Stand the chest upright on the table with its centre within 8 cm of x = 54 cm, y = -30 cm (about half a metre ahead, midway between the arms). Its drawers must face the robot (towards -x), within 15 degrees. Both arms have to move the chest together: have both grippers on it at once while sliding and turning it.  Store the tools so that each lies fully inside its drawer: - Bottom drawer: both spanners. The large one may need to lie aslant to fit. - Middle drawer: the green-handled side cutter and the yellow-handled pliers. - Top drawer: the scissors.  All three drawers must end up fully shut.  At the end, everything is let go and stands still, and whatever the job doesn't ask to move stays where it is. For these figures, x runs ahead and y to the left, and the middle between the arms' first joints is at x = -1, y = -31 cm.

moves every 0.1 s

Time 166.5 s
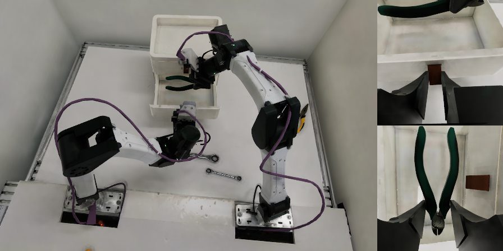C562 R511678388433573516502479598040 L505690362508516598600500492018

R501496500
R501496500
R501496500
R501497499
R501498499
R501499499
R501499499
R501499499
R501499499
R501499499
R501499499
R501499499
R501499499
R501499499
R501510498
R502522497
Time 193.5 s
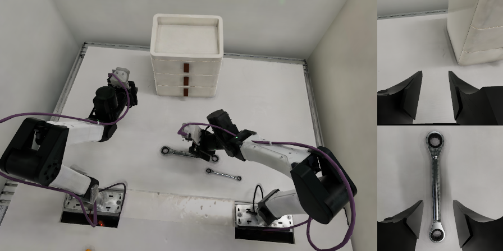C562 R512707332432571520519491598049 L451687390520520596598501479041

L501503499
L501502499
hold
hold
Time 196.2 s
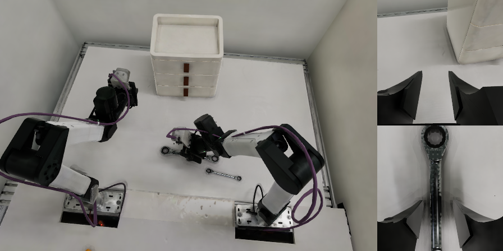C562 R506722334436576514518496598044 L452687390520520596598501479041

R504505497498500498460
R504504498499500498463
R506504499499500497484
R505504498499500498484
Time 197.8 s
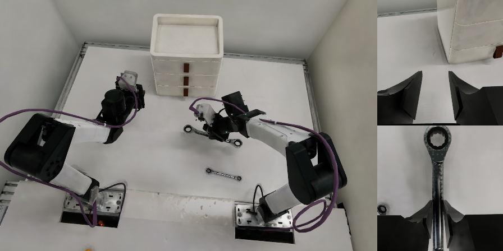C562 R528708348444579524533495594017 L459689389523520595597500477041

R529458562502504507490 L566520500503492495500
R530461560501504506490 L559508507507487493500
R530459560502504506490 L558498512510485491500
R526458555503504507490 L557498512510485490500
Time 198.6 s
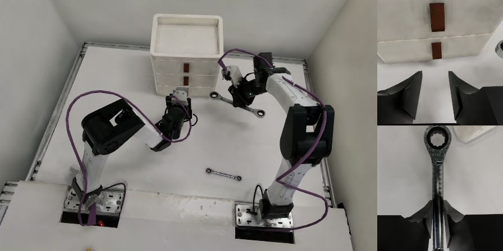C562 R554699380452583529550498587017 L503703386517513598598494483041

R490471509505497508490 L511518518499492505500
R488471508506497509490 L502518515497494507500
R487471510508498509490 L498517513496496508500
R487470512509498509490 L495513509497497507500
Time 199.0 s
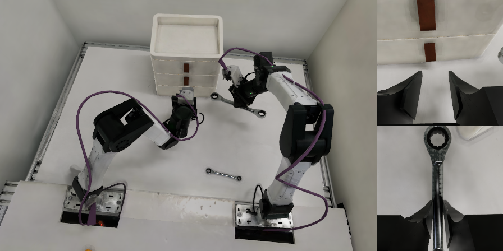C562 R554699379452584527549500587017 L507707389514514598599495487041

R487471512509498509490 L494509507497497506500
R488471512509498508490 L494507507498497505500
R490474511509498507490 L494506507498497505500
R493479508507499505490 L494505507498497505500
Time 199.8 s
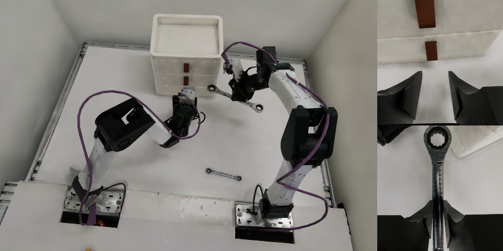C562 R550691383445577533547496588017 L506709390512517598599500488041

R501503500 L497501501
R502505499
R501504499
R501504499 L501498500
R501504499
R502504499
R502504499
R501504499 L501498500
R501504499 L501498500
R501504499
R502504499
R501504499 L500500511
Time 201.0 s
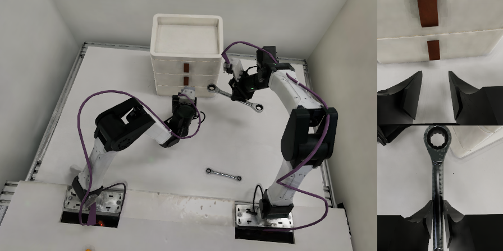C562 R550691383445577533547496588017 L505709391510517598599501489041

R501504499 L500501522501499499500
R501504499 L500502529
R501504499 L499506528
R501504499 L500509520498502502500
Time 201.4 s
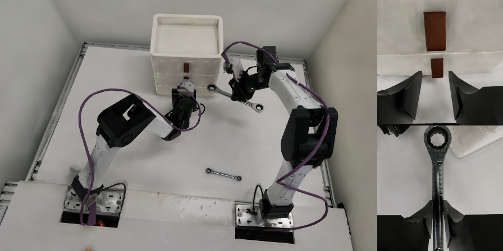C562 R550691383445577533547496588017 L505708399507514599600498493041

R501503499 L503508514498503502500
R501503499 L505507509498504502500
R500503499 L505507505498504502500
R500503499 L504508502498504502500
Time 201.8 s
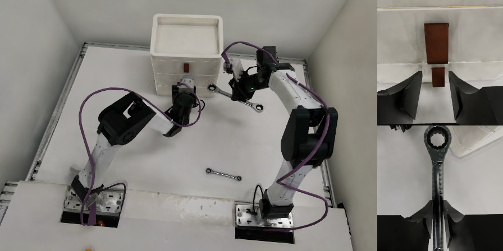C562 R551691383445577533548496588017 L505708403506514599600499494041

R500503499 L504508500498503502500
R500502500 L503508500498503502500
R500502500 L503507500498503502500
L503506500498503502500
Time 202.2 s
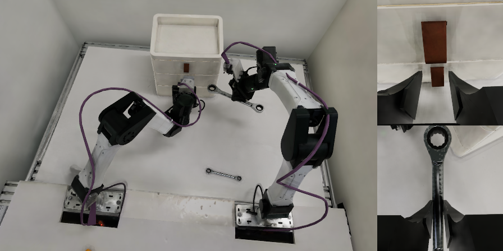C562 R551691382445577533548496588017 L505709403507515599600499493041

L502505500
L502504500499501501460
L501502500500501500460
L501500500500500500473
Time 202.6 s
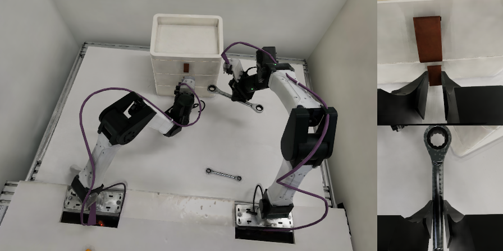C562 R551692382445577532548497588017 L506710403509516598600500490018

L500500499500500500482
L499500499500500500482
L500500500500500500482
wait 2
L500501489
L500501478
L499501464
L498501451
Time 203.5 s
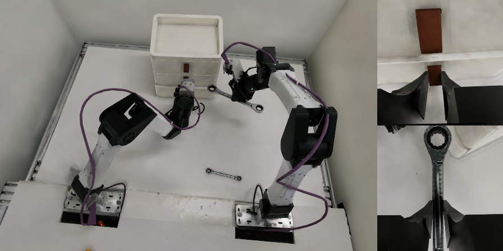C562 R551692382445577532548497588017 L506710399510515598600499490018

R477493495502499502490 L498502441
R454488490505498504490 L499501438
R435482489507497505490 L499501437
R423472489509497506490 L499501436
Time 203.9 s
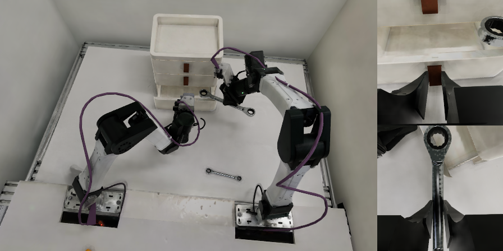C562 R539695379444577529544499590017 L505710383509515598600500491018

R423459502511499507490 L499501437
R429454514512502507490 L499501439
R435457523510504505490 L498500451498499501490
R436461532509505505490 L498500461
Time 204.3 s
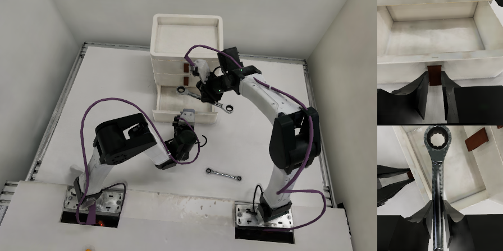C562 R517686380440573531541495591017 L505710367508515599600500492018

R445480531505505503490 L498500475
R456500524501506500490 L497500484
R472516516498506498490 L498500488
R481521511497506497490 L498500489
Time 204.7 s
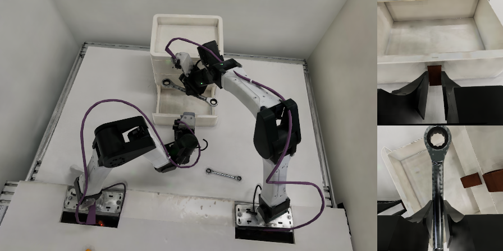C562 R505689386441574532543495590017 L505710365508515599600500492018

R488519508498506498490 L498500489
R490515508499505499490 L498499490
R490507508501504500490 L498500491
R489503508502503501490 L499500495
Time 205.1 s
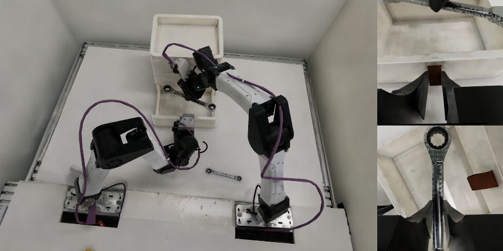C562 R505697386445578529546499589017 L505710363508516598600500492018

R489497508504502502490 L499500498
R489493508505501502490
R489490507505501502490
R490490507505501502490
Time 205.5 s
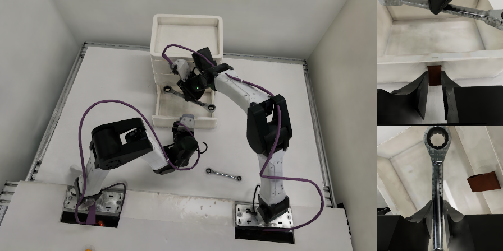C562 R505699387446579529547500588017 L504710362508516598600500492018

R490490506504501502490
R490490506504500502490
R491490506504500502490
R493491506504500502490
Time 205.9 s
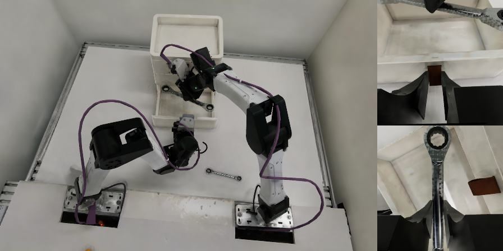C562 R503698387445578531547498588017 L504710362508516598600500492018

R496493506503501502490
R499496504
R501497502
R501498501
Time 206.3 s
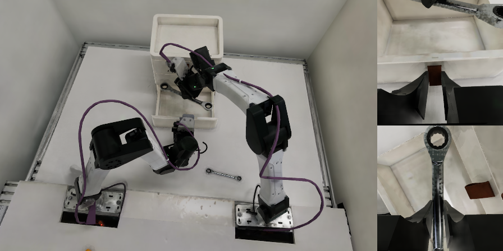C562 R502697388445577533548497588017 L504710362508516598600500491018

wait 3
R502504496
R503509492
R504520492
R504530491
R503532493
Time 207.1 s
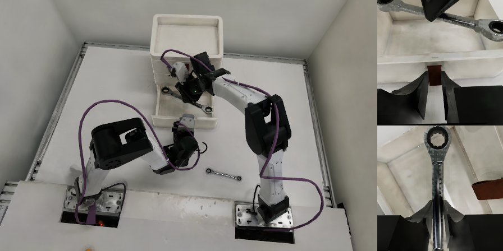C562 R503703387445577532548498588017 L504710362509516598600500491018

R501532497501501500490
R500536498
R501542497
R501543496
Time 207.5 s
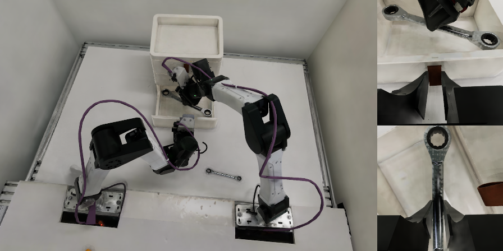C562 R502709388444575535549496587017 L504710362509516598600500491018

R501541494497500498490
R501534494497499498490
R501527494
R502522493
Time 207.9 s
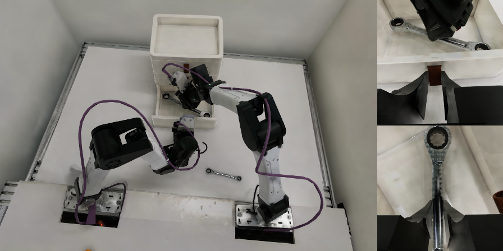C562 R502716389445576535549496587017 L504710362509516598600500491018

R502520492
R503519490497499498490
R503519489497499498490
R504519489497499498490
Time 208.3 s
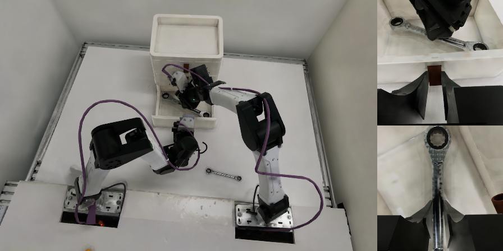C562 R502716389444575536549495587017 L504710362509516598600501491018

R504519488496499497490
R504518489496499497490
R504517489496499497490
R504516489497499498490
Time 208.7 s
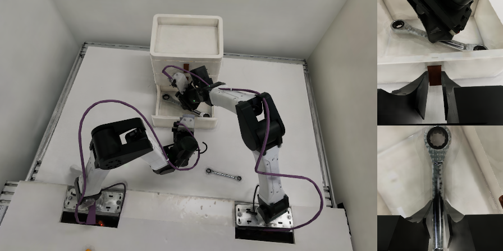C562 R502718388445576535549496587017 L504710362509516598600501491018

R503513491497499498490
R501506495499499499516
R500502498500499499516
R500502498500500499515
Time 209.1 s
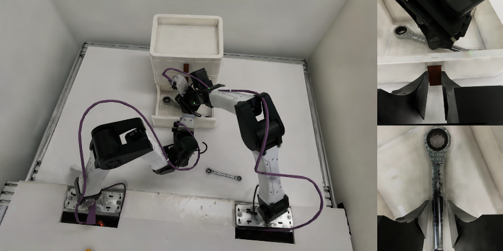C562 R502720387445576534549496587031 L504710362509516598600501491018

R501503497
R503504497
R504504497
R504503498
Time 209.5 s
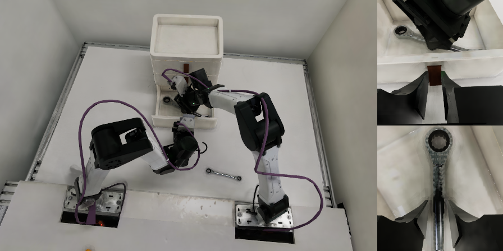C562 R502720387445576534548496587032 L504710362509516598600501491018

R503491498
R502478499
R502460499
R502442499
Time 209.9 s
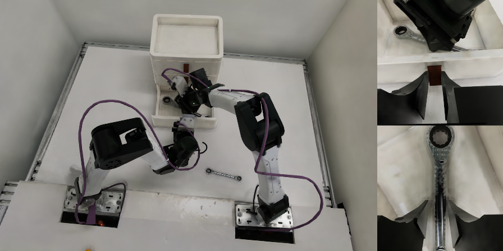C562 R503719386447578532549498587032 L504710362509516598600501491018

R504426498501499501500
R507414496504499503500
R519416484505498504500
R530425473505497504500
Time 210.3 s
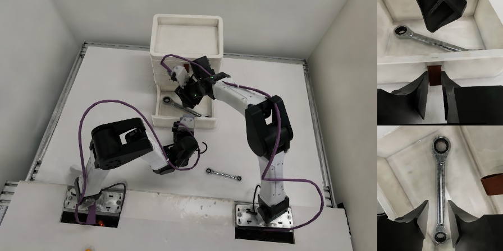C562 R504701384446577533548496588032 L504710362509516598600501491018

R545439460505496505500
R555453450504495504500
R560461445504495505506
R557461446506493506506
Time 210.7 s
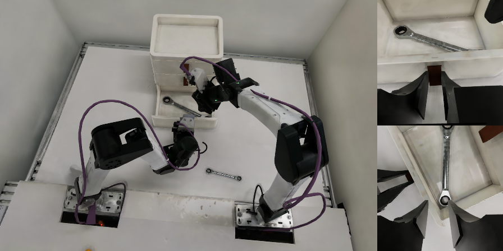C562 R521689369444575535547493588035 L504710362509516598600501491018

R552462445507492507500
R549464443507491507500
R538478439506490507500
R530492434505489507500
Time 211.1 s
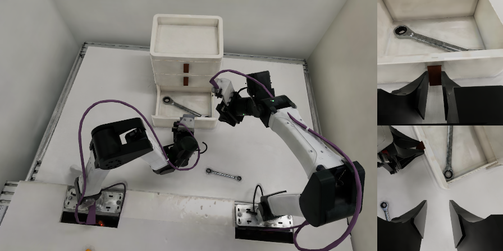C562 R537680353439568540544487589037 L504710362509516598600501491018

R515512429504488507500
R504524427504488508500
R495532429505488508500
R490533434508489509500
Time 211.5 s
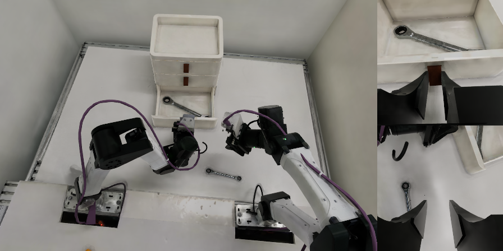C562 R540691330434565536537486592037 L504710362509516598600501491018

R487532446508490508500
R488532456506491506500
R491528472501494503500
R493527483497496500500
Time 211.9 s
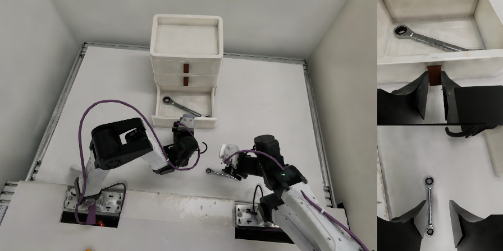C562 R537702314428561533527482595037 L504710362509516598600501491018

R497520494496499498500
R498516499496500498500
R499508502
R498502503
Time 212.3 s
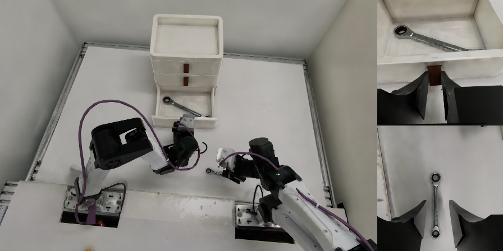C562 R537708313430565529525485596037 L504710362509516598600501491018

R498499502
R498498502
R498498501
R499499500
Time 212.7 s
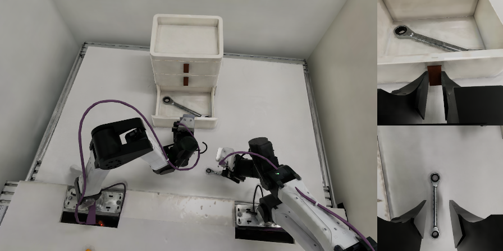C562 R537708313430565529525485596037 L504710362509516598600501491018

hold
hold
hold
R501509500497500498500
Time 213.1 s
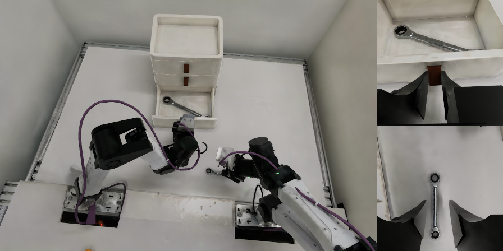C562 R537708313429565529526485595037 L504710362509516598600501491018

R504518500495500496500
R505526500493500493500
R507530500492500492500
R506524503496500493500
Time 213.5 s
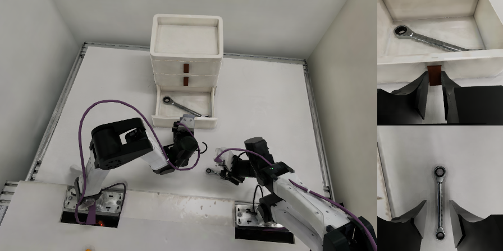C562 R538716312433571522526495596037 L504710362509516598600501491018

R505519505499500494500
R503513507501499496500
R502511506501499496500
R502511504500498496500
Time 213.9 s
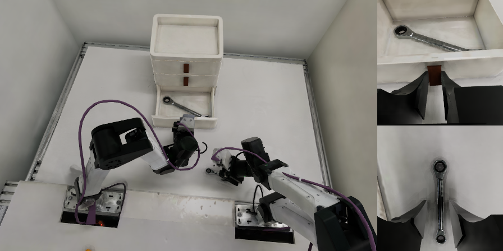C562 R539721312437575519527498596037 L504710362509516598600501491018

R502510504501498496500
R502509503501498496500
R501508502501498497500
R502506501501499497500
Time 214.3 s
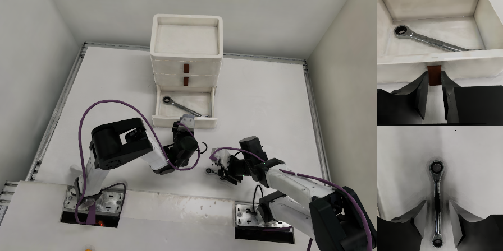C562 R539722313437576519526498596037 L504710362509516598600501491018

R503506499500499497500
R505506497499499496500
R505506496499499496500
R505506496499499496500
R505506496499499496500
R505506496499499496500
R505506496499499496500
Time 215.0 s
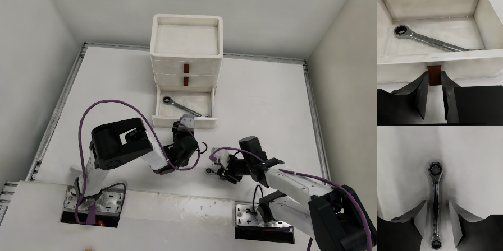C562 R538722314437575519526497597037 L504710362509516598600501491018

R505506496498499497463
R505506496498499497463
R506505497499500497476
R508503496499500496493
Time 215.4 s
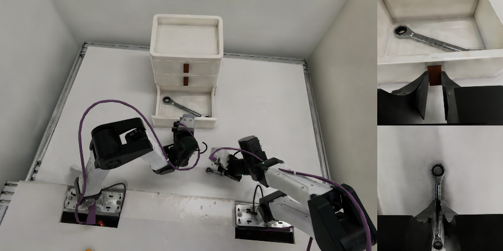C562 R538722314436575519525497597009 L504710362509516598600501491018

R508503496498500496493
R508503496498500496492
R508503496498500496492
R508503496498500496492
R505485497503501500492
R502466499508501505492
R498452510510501508492
R493444523511501511492
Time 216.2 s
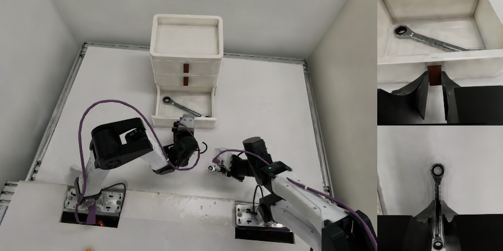C562 R539715315435571527526488596009 L504710362509516598600501491018

R490448540506501509492
R487451552503500507492
R486456563501500505492
R485456571501500505492
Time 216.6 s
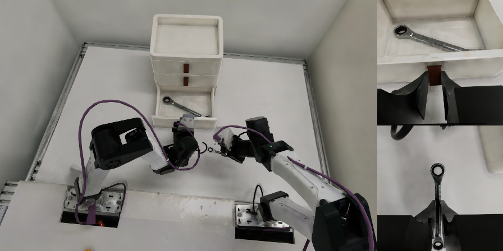C562 R538704331436571529531489595009 L504710362509516598600501491018

R486455575502501505492
R486452576502500505492
R481456571501500504492
R477459565500500504492
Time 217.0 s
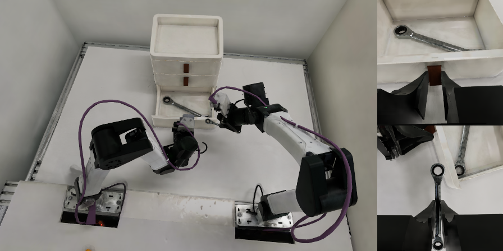C562 R535694356437571532534488593009 L504710362509516598600501491018

R465465554499501504492
R454469547498501503492
R439472538498501503492
R431474535498502503492
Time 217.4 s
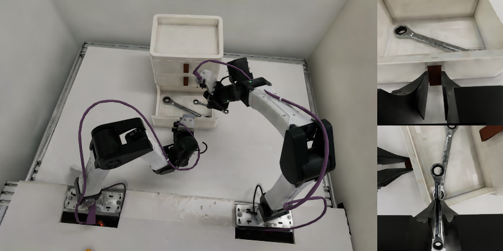C562 R522687372436571530532489594009 L504710362509516598600501491018

R430476533498504503492
R431477533498506503492
R440484529498506502492
R450492524497507501492
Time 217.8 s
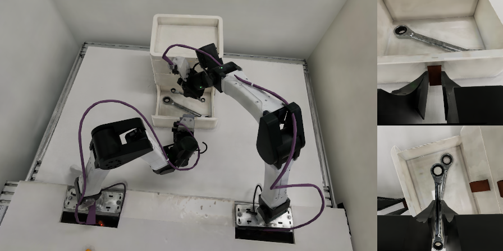C562 R501685382437572530533490594009 L504710362509516598600501491018

R466506515495507500492
R478516509494507499492
R488521504494506499492
R492519502495505499492
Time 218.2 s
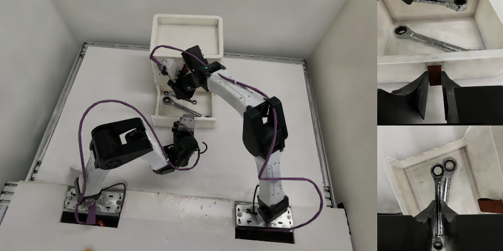C562 R495695384442577527537495593009 L504710362509516598600501491018

R492510503498504501492
R491503503500503502492
R491497503501502503492
R491494504501501504492
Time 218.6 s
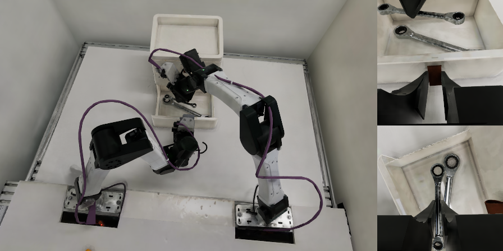C562 R495698384445579526539497592009 L504710362509516598600501491018

R491494504502501504492
R492493505502500504492
R492492505502500505492
R491491505502500505492
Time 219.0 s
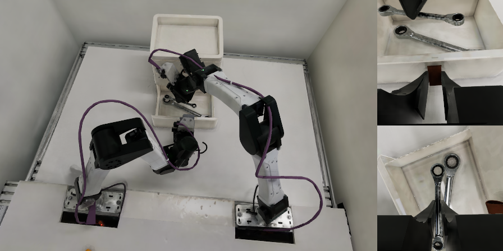C562 R495699384445579527540497592009 L504710362509516598600501491018

R492492504502500505492
R493493503501500504492
R494494501501499503492
R496495500
